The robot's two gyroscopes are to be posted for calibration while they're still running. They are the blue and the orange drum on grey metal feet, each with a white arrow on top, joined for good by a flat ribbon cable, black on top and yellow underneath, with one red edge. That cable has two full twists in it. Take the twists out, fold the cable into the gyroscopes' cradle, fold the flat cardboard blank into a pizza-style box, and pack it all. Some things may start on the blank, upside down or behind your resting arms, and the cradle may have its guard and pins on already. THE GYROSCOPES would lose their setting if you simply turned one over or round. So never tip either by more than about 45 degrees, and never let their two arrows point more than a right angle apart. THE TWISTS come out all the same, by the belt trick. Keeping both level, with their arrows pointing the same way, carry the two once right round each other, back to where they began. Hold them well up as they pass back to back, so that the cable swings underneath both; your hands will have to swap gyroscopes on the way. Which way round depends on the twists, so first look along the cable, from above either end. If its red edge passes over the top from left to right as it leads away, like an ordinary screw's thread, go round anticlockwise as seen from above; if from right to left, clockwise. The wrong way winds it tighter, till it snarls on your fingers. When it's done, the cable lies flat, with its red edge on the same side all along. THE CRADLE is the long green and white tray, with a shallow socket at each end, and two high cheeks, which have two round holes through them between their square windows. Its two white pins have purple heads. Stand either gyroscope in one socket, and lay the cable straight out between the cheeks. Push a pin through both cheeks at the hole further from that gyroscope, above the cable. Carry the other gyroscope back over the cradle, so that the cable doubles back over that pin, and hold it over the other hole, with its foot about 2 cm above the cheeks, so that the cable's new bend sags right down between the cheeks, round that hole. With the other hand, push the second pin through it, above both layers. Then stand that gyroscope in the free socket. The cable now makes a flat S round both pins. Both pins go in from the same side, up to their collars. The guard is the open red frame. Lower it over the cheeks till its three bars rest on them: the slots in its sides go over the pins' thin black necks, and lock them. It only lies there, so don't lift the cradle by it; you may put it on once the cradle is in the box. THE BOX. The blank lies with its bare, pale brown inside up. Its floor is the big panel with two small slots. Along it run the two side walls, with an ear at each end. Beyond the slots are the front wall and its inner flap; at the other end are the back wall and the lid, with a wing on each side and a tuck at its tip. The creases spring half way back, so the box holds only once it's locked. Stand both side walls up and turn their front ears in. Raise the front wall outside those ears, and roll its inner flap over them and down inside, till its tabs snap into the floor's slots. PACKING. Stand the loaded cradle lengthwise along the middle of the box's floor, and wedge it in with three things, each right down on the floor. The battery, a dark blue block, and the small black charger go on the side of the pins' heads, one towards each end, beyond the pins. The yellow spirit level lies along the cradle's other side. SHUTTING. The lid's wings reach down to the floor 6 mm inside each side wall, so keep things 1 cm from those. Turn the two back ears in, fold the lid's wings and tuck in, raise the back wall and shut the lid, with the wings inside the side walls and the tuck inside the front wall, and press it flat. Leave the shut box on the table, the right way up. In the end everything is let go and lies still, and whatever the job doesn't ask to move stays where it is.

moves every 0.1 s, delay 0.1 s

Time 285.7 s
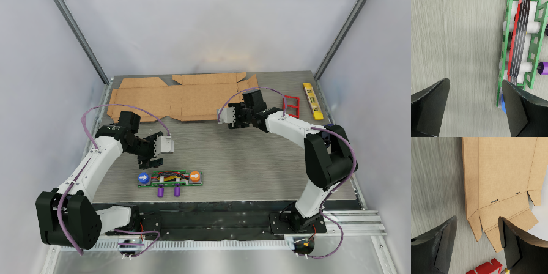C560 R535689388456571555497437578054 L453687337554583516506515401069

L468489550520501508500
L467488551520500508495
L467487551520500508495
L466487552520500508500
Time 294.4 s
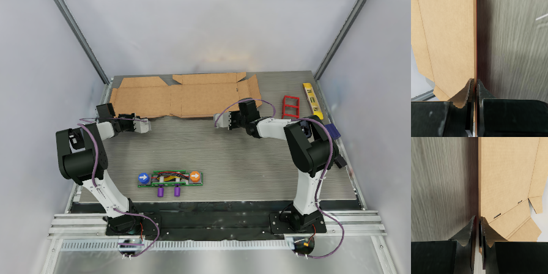C560 R533703397456564563498429570003 L417703394539563567502572431002

R502501498 L506499495
R502501498 L506499495
R502501498 L506500495
R502501498 L506500495
R502501498 L506499495
R502501498 L506500495
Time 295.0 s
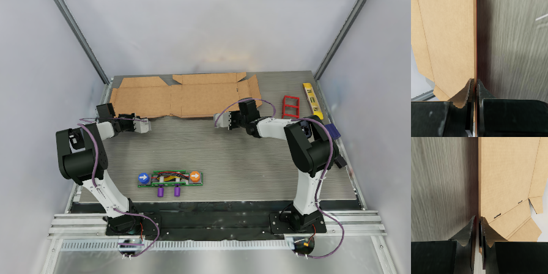C560 R533703397456564563498429571003 L417703394539563567502572431002

R502501499 L506499495
R501501499 L505499495
L505500495
L505500495
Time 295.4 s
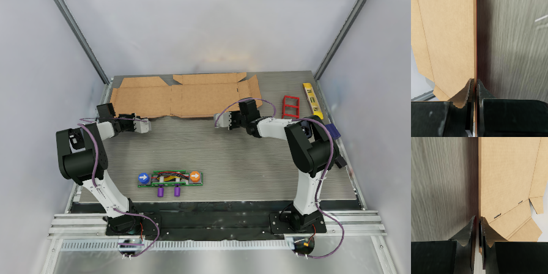C560 R533703396456564563498430571003 L417703394539563567502572431002

L505500495
L505499495
L505499495
L504500496
R500494503494500500499 L505493498491499499499
R500488505487500499499 L506487501485499499499
R500488490483501499499 L505487487481500499499
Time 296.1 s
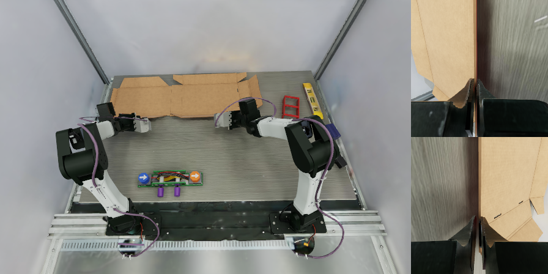C560 R534701397456567560498433574003 L418702395539566564503568427002

R499493471482501499499 L504493472481500499499
R499505463485501499499 L504505463482500499499
R499507455484501500499 L503506454482501500499
R498505454485502500499 L501502451482501501499
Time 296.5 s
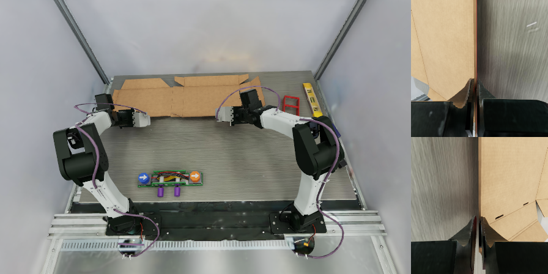C560 R536698391458576550498444583003 L420699390542574553503558418002

R496504460488501500499 L500502456484501501499
R494503458487501500499 L498501452483501501499
R494504455486501500499 L497502449482501501499
R494505460488501501499 L497503454484501501499
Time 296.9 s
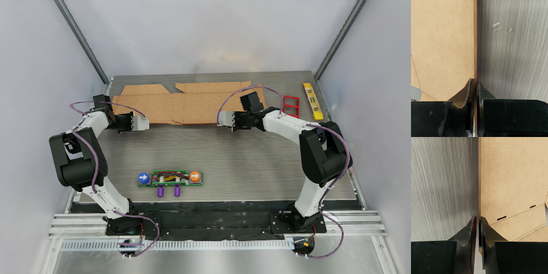C560 R536698380458581541499455589003 L420698380543580543502547412002

R495503457487501500499 L497502451483501501499
R496503454486501500499 L497502448481501501499
R496504460488501500499 L497503453483501502499
R496504456486501500499 L497502449482501502499
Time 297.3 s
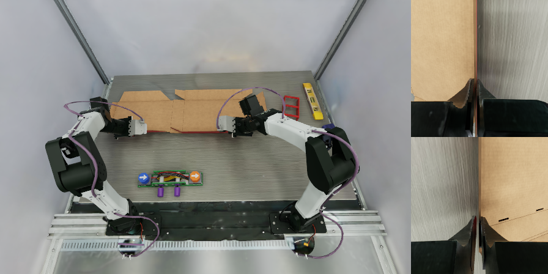C560 R536697368459585531500466594003 L420698369543584533500536407002

R496504454485501500499 L496502446481501502499
R496504459487501500499 L496502451483501502499
R496504455486501500499 L497503447481501502499
R498505451485501500499 L498504444480501502499
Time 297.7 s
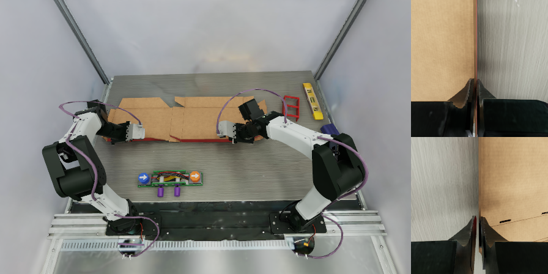C560 R536697356459588521501477597003 L420697359544587521499524403002

R497505457486501500499 L498504449481501502499
R499505453484501500499 L501504446480501502499
R501505450482501500499 L505505445479502502499
R501506458485501500499 L505506452481501502499
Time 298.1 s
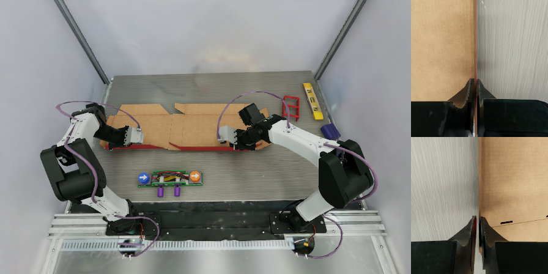C560 R536696347458590514502486599003 L420696350544589511499513401002

R506506457483501500499 L508506452481501502499
R510506460483501500499 L511506456482501502499
R510506464484501500499 L510507460484501502499
R510506466486500500499 L509506463486500502499
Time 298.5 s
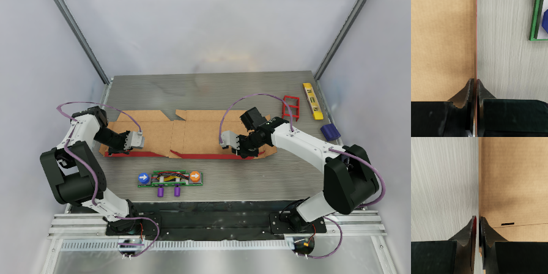C560 R538696338458591504503497600003 L423696342544590502497503400002

R510506470488500500499 L508506466487499502499
R507507472490499500499 L505507467489499502499
R505507474492499500499 L503507468490499502499
R502507476493499500499 L500507469491499502499
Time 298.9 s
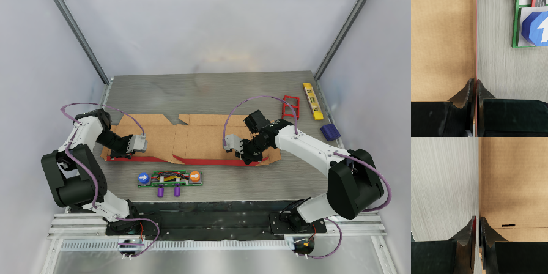C560 R541697333458591499504503600003 L425697338544590498496499400002

R500506477494499500499 L500507472492499502499
R499506480495499499499 L499507475493499502499
R499508484496499499499 L498509478494499502499
R498510487498499499499 L497511481495499502499
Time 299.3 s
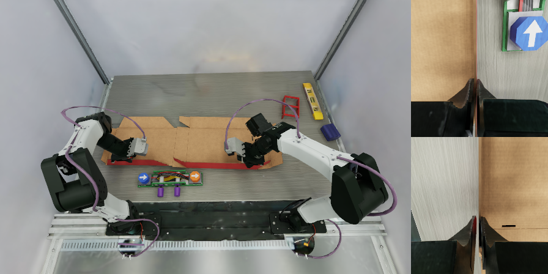C560 R542697330458591498504504600003 L426697335544590496496498400002

R498512489 L496512483496499502499
R497513490500499499499 L496513485498499502499
R497510492 L496511486498499502499
R497508494 L496508488498499502499
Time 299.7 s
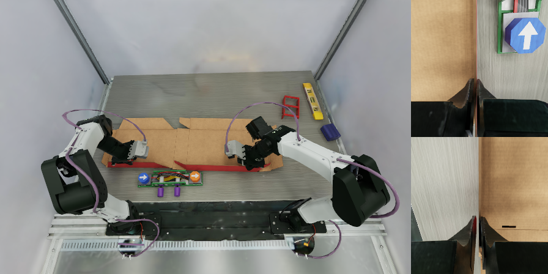C560 R542699328458591498503504600003 L426699333544590496496498400002

R497505495 L495506490497499502499
R497505496 L495506491497499502499
R497505496 L495506491497499502499
R497505496 L495506491497499502499
R497505496 L495506491497499502499
R497505496 L496506491497499502499
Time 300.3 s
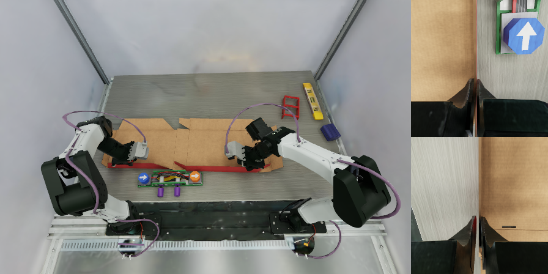C560 R542700328458591498503504600003 L426699332544590497496498400002

R497505496 L496505491497499502499
R498504497 L497504492497499502499
R499503497 L497504493497499502499
R500503497 L497503493497500502499
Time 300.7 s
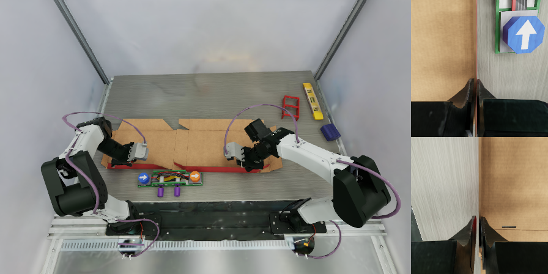C560 R541700328458591498503503600003 L426700332544590497497498400002

R500503497 L497503493497500502499
R500503497 L497503493497499502499
R499503497 L497503493497499502499
R499503498 L497504493497500502499
R500503498 L498503493497500502499
R500503498 L497503493497499502499
R500503497 L497503493497499502499
R499503497 L497503493497500502499
R499503497 L497503493497500502499
R500503497 L497503493497499502499
R500503497 L498503493497500502499
R500503497 L497503493497499502499
R499503498 L497503493497499502499
R497503497 L495503493497500502499
R494502497 L492502492497500502499
R492502497 L490502492497500502499
R491501497 L489501492497499502499
R494502498 L492502493497500501499
R496503499 L494503495497500501499
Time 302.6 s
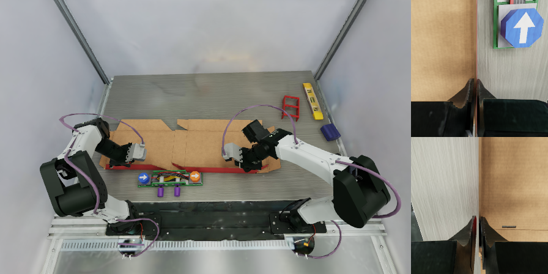C560 R539700327458591499503503600003 L424700331543590497497498400002

R498503500 L496504496497500501499
R499503500 L497503496497500502499
R499503500 L497503496497500502499
R499503500 L497504496497500501499
R499503500 L497503496497500501499
R499503500 L497503496497500502499
R499503500 L497503496497500502499
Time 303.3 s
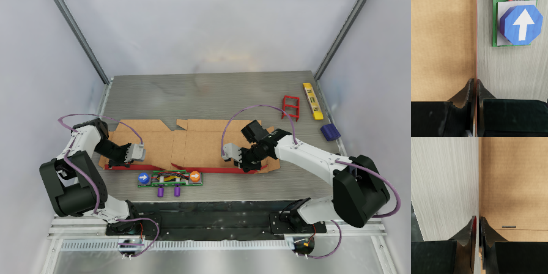C560 R539700327458591499503503600003 L423700331544590497497498400002

R499503499 L497503496497500501499
R499503500 L497503496497500501499
R499503500 L497503496497500502499
R499503500 L497503496497500502499
R499503500 L497503496497500501499
R499503500 L497503496497500501499
R499503500 L497503496497500502499
R499503500 L497503496497500502499
R499503500 L497504496497500501499
R499503500 L497503496497500501499
R499503500 L497503496497500501499
R499503500 L497503496497500502499
R499503500 L497503496497500501499
R499503500 L497503496497500501499
R499503499 L497503496497500501499
R499503499 L497503496497500502499
R499503500 L497503496497500502499
R499503500 L497503496497500501499
R499503500 L499501499497500501539
R499503499 L500499501497500501539
R499503500 L501476501497500501531
R499503500 L503452500
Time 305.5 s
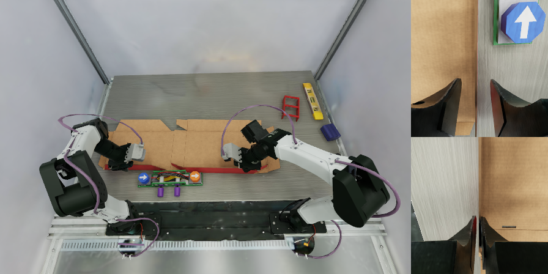C560 R539700327458591499503503600003 L422699332542591497498498400040

R499503500 L516446505497501498500
R499503499 L531452503495501495500
R499503500 L547473501493501493506
R499503499 L553487503492500491506
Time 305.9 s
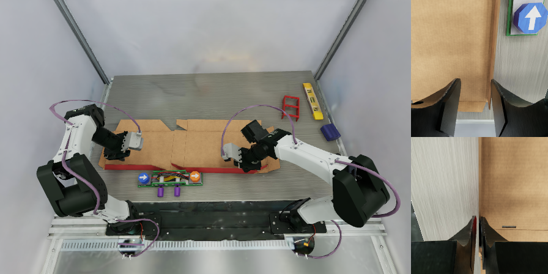C560 R539700327458591499503503600003 L425686338540592500496501400041

R499503499 L554495508494499489505
R499503499 L541496507495498491500
R499503499 L541497514497497491500
R499503500 L543497518498497491500
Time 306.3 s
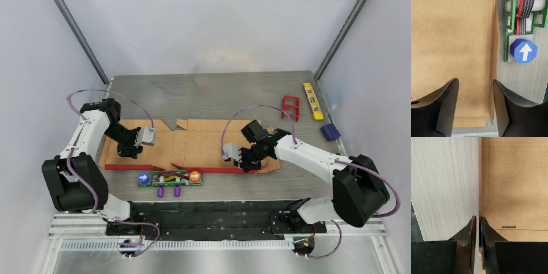C560 R539700327458591499503503600003 L437685340544590496497497400046

R499503500 L550498523499498490500
R499503499 L541498518499499490500
R499503499 L541498518499499490508
R499503500 L543497520499498490508
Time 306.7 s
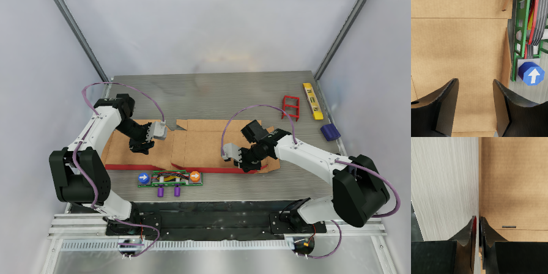C560 R539700327458591499503503600003 L446686345548587496498497400048

R499503500 L551497523499499490505
R499503499 L544497518499500491500
R499503499 L544497518499500490500
R499503500 L544496519499499490500
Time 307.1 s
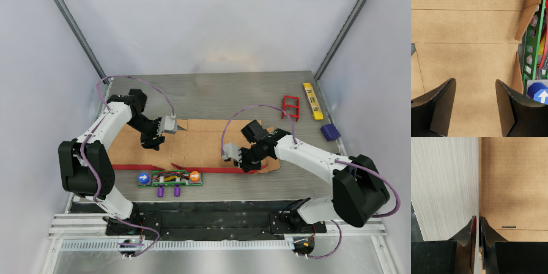C560 R539700327458591499503503600003 L457687351552585496498497400053

R499503499 L552496522499500489500
R499503499 L545496516499501490500
R499503500 L545497516499500490508
R499503500 L545496517499500490508
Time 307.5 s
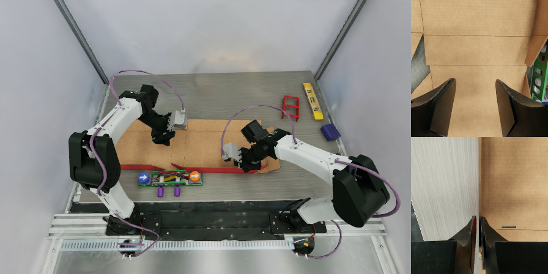C560 R539700327458591499503503600003 L467687356556583497498497400055

R499503499 L552496521500500490506
R499503499 L545496516500501491500
R499503499 L545497516499501490500
R499503500 L546496517499501490500
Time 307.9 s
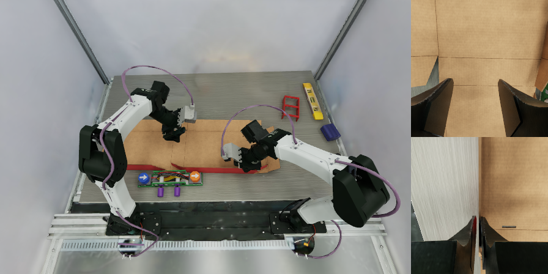C560 R539700327458591499503503600003 L477688362559581498499498400060

R499503499 L553496522499501489500
R499503499 L546496514499502491500
R499503499 L547496513499502490507
R499503500 L547495514499502490507
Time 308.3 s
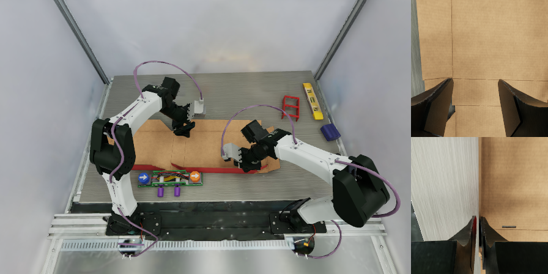C560 R539700327458591499503503600003 L487689368563578498500498400062

R499503500 L554495519499502489506
R499503499 L546496514499502490500
R499503499 L547497512499502491500
R499503499 L547496512499502490500
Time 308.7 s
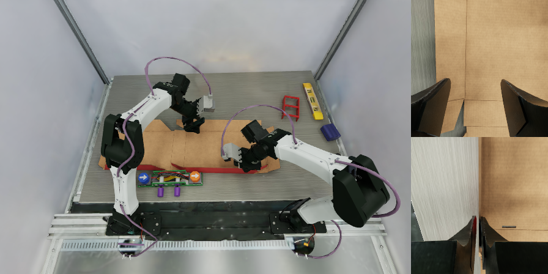C560 R539700327458591499503503600003 L497689374566575499501498400067

R499503500 L552494517500503490500
R499503499 L547496512499503490500
R499503499 L542497508498503491507
R499503500 L537496505498503492507
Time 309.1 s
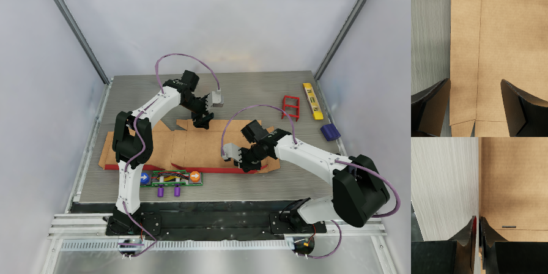C560 R539700327458591499503503600003 L507690381570571500501499400071

R499503500 L536494506499503492505
R499503499 L534495504499503492500
R499503499 L531496500499504493500
R499503499 L528496499499504494500
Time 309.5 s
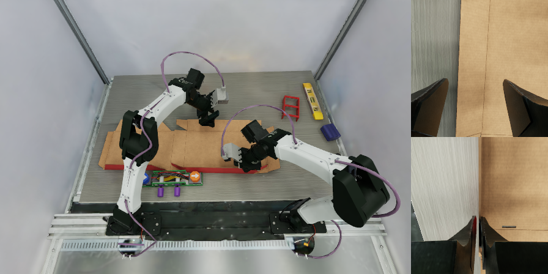C560 R539700327458591499503503600003 L512690384572570501502499400074

R499503500 L527495499499504494500
R499503500 L526495498499504494500
R499503500 L526496497499504494500
R499503499 L526497496499504494500
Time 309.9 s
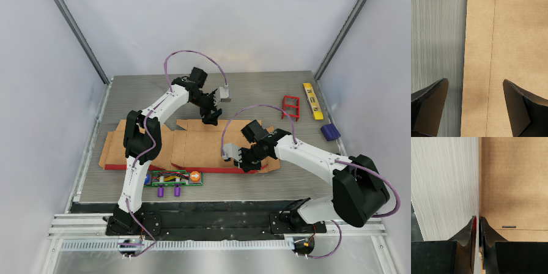C560 R539700327458591499503503600003 L515689386573569501502499400074

R499503500 L523497495499504494500
R499503499 L521496495499505494500
R499503499 L519495494499505495500
R499503499 L518495495499505495500
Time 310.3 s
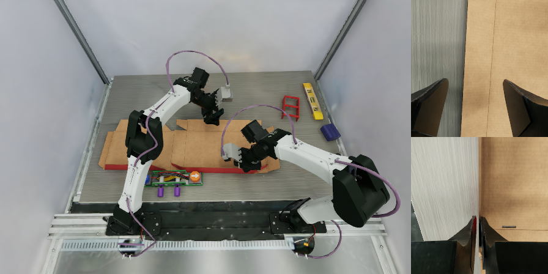C560 R539700327458591499503503600003 L517690387573568501502500400074

R499503499 L517496493499505496500
R499503500 L516497491498505496500
R499503499 L515498490498505496500
R499503499 L515498490498505496500
